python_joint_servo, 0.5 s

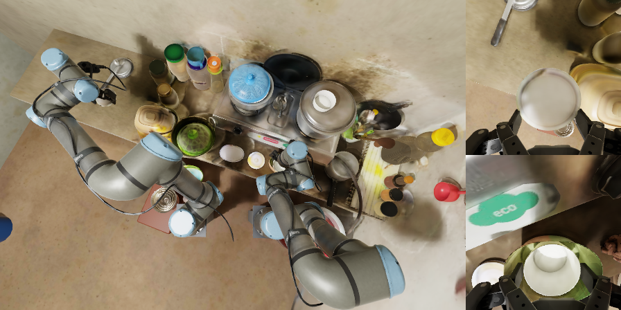R joints -75 -73 -148 -50 91 54, 292 -258 45, -1 0 -100, -64 -77 0, 87. L joints -42 -112 -75 -83 91 47, 533 585 243, 1 0 -100, 1 -100 0, 85. Camera 73 -14 1192, 23 0 -97, 2 -100 0
right.servo_j([-1.315, -1.268, -2.585, -0.866, 1.597, 0.943])
right.gripper.move(0.087)
left.servo_j([-0.740, -1.951, -1.314, -1.455, 1.594, 0.813])
left.gripper.move(0.085)

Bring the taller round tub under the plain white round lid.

right.gripper.move(0.062)
left.gripper.move(0.075)
